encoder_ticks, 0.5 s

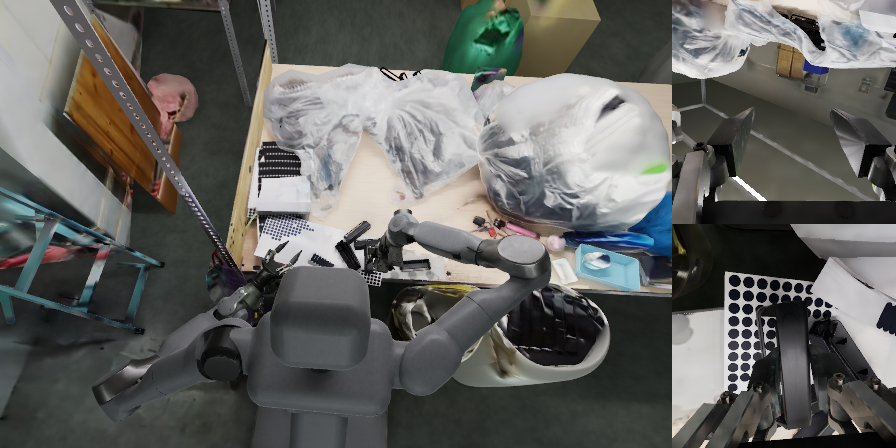R joints 49 43 -104 108 -19 32 -37, 398 -135 72, -2 24 -97, -8 97 24, 25. L joints 94 -34 -13 -120 140 22 -3, 394 146 166, 82 -57 -1, 56 82 -13, 62. Camera -109 -20 1342, 46 2 -89, 9 -100 2
2602,2536,865,3274,1828,2415,1631,25,3114,1667,1896,688,3641,2300,2017,62

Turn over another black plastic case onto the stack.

2670,2638,889,3261,2114,2234,1443,14,3031,1611,1959,688,3672,2235,1967,63
